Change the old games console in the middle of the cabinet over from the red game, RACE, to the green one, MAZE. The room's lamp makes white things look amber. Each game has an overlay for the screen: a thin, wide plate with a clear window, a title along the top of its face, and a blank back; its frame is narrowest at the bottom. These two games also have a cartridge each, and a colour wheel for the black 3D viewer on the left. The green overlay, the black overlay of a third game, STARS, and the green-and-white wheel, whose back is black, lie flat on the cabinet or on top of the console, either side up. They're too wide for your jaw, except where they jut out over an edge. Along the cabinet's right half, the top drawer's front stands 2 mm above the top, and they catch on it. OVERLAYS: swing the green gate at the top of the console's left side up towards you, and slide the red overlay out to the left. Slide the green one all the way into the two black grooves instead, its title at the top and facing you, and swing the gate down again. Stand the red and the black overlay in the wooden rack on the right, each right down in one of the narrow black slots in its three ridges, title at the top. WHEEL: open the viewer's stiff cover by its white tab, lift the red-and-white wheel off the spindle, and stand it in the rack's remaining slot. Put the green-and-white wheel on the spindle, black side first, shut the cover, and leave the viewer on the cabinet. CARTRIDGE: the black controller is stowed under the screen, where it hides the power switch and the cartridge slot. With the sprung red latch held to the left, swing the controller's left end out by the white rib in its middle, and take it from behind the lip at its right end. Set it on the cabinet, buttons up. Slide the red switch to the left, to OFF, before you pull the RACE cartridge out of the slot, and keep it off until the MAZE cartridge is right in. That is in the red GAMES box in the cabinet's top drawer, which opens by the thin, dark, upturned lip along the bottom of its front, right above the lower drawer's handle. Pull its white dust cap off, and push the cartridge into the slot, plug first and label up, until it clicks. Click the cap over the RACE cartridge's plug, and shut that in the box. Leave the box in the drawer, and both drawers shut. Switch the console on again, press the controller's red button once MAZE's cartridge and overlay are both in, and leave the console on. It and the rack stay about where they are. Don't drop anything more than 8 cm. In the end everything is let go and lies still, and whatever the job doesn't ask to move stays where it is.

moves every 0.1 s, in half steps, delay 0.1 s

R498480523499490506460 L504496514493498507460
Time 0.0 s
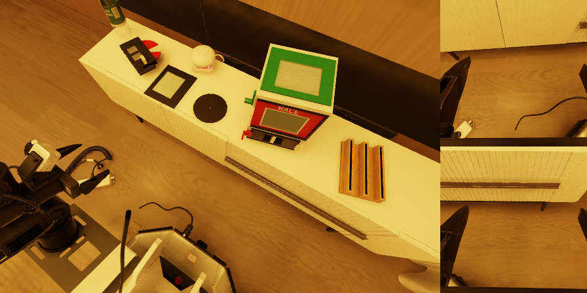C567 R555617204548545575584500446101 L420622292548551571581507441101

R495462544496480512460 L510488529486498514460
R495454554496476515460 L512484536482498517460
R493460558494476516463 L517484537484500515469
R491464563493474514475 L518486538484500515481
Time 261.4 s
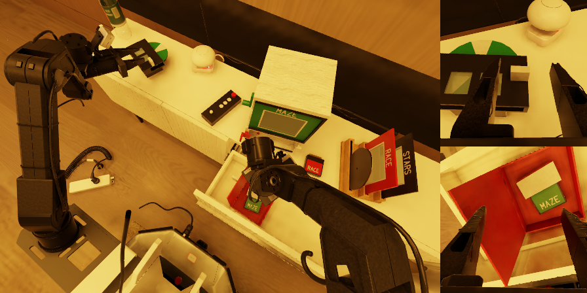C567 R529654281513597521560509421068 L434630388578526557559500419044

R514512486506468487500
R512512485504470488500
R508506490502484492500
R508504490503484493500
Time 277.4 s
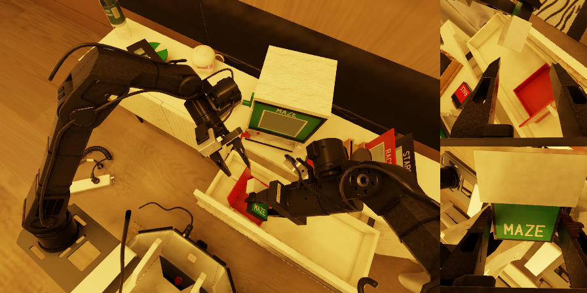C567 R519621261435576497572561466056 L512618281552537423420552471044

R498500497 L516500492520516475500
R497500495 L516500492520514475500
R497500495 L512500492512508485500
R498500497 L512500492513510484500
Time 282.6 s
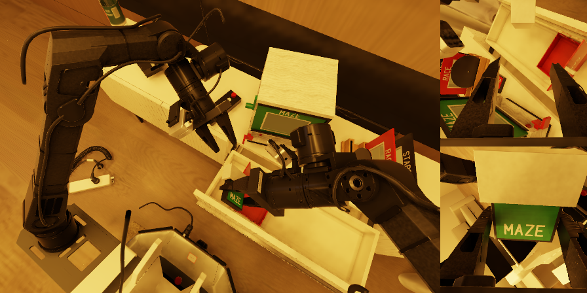C567 R503605266422562505559576473056 L502603292552550431427568496044

R499496498 L495488474500508507500
L499496477500506507500
L498496482499504506500
L497496485499504506500
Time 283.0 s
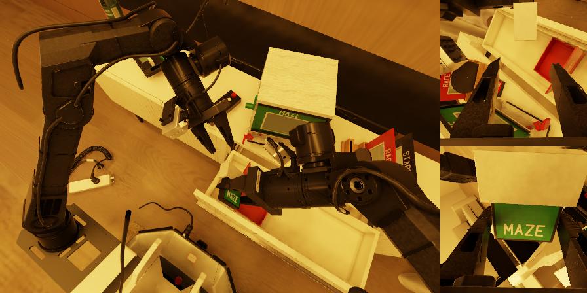C567 R503605266422562505559576473056 L502601288547552429425566499044

L499498488
L501496487501504504500
L498496487501504504500
L499496488
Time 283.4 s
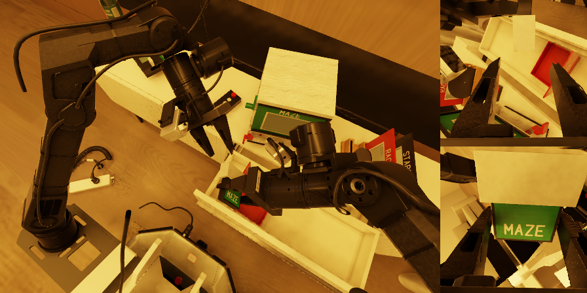C567 R503605266422562506559576473056 L501600286543554428423564502044

L498500494
hold
hold
hold
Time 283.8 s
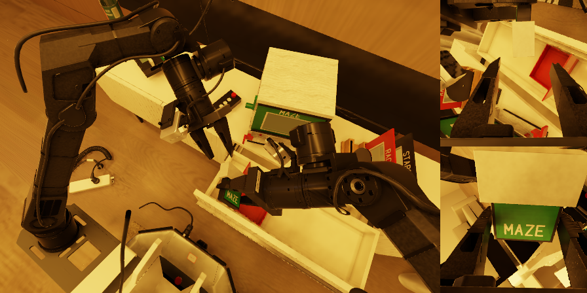C567 R503605266422562506559576473056 L501600285542554427422563502044

hold
L515514478501502502500
L529528457
L525526455
L518526459
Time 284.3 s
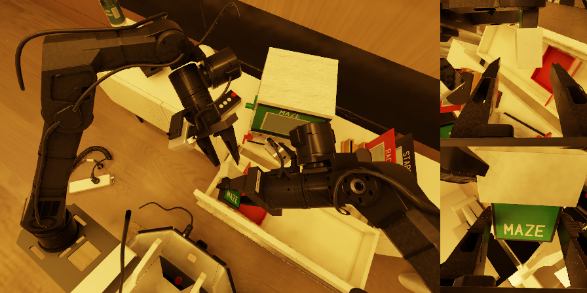C567 R503605266422562506559576473056 L505604279541555427422562503044

L518524462
L511516473
L501508490
L500502500500502500460
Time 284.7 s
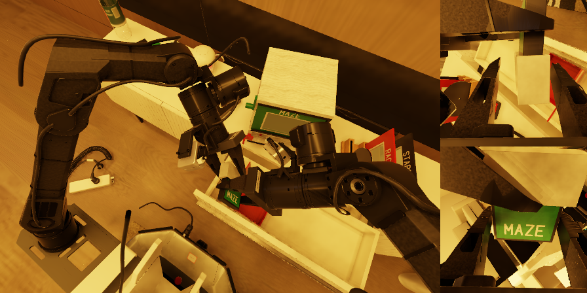C567 R503605266422562506559576473056 L507606274541555427422563503044

L500500500500502500460
L501500502500500500471
L503502501500500500479
L502502499500500500479
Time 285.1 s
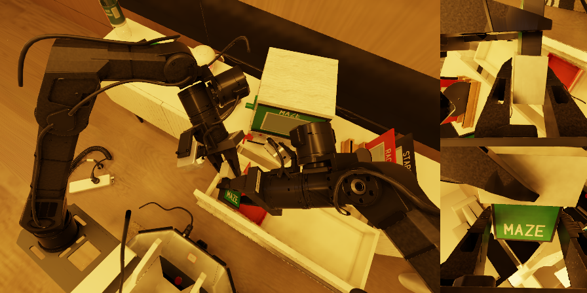C567 R503604266422562506559576473056 L507606274541555427422562504022

L502502499500500500479
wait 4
R500500500500498500519
R500500500500498500519
R500500500500500500516
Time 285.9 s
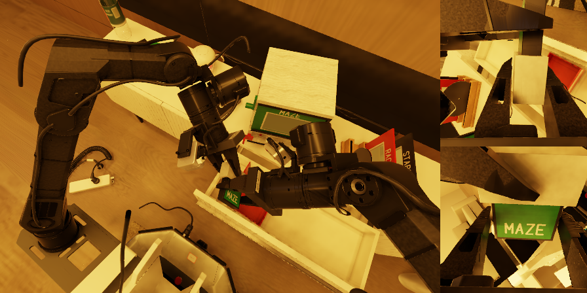C567 R503604266422562505559576473072 L507607274541556428422563504022

hold
hold
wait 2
R521488498
R541474497497500499500
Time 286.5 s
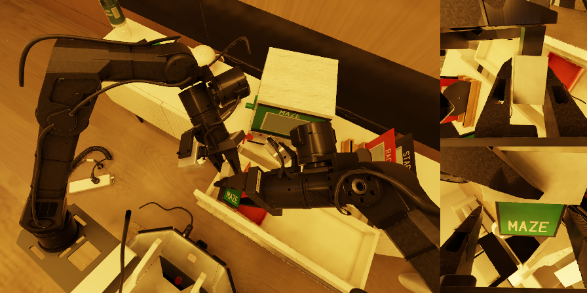C567 R503604265422562504559576473074 L507607274541556428422563504022

R554466502
R557462506
R534476504512506490500
R514490503526510481500
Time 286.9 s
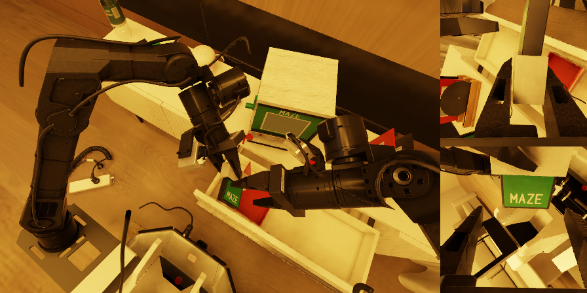C567 R512598266424564507561575474074 L507607274541555428422563504022

R499490496530510480494
R499480491530512480494
R500480493529514483500
R500482493528516484500
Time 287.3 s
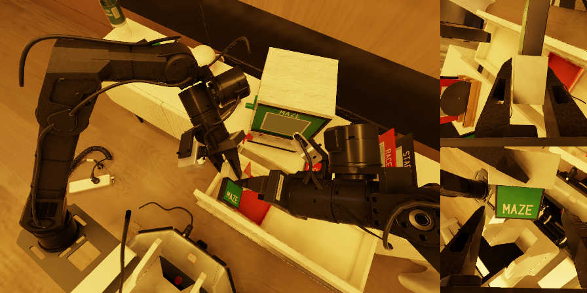C567 R513598267434572524569570481069 L507607274541555428422563504022

R501482494526518485500
R501482494527520487500
R501482494529522490500
R501482494528522491500
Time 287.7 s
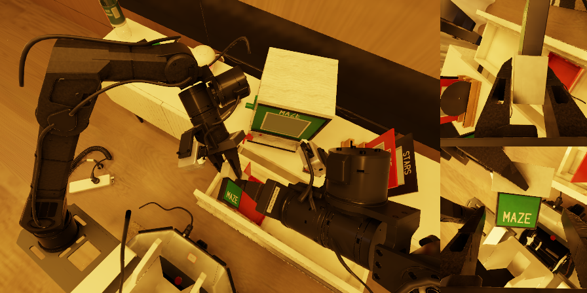C567 R514596267450572549575564482069 L507607274541555428422563504022

R501480494526522492500 L508488519496488493490
R499478496527522494500 L516476539492476488490
R499480496528520496500 L520470552493470483490
R501482494525518498500 L519468547497474481490
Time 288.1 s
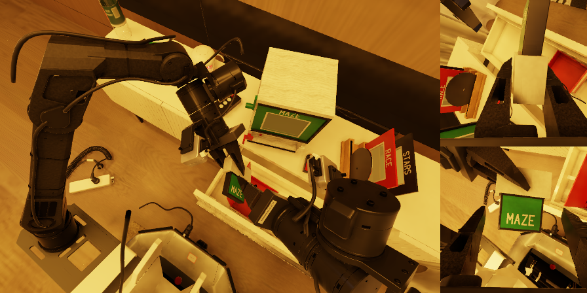C567 R515593268465563569576562481069 L511603280553549431427567491022

R500486493516512499500 L511480531498484487490
R499488496513508498500 L508484526499488491490
R501490497514506496500 L508484523497488492490
R501492497511506495500 L508482523499488491490
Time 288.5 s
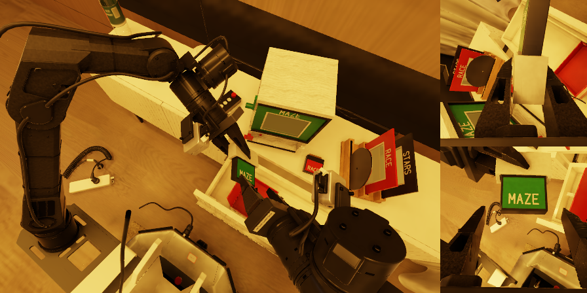C567 R515590268472556578576563482069 L513600285563543436433572482022

R499494496508506497500 L506484520499490491490
R499494498509504499500 L505486518500492493490
R501496497508502497500 L505488516501492494490
R502496499 L502490511499494496490
